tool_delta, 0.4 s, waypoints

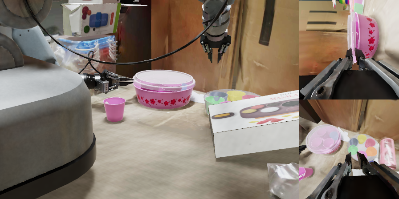R 218 233 1065, 16 76 63, 97 0 -25, 19. L -71 355 1244, 97 5 23, -5 100 -1, 10. Camera 451, 0 33 94, 100 0 0

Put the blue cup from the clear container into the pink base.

R500500500500500500501 L500502499499500500512
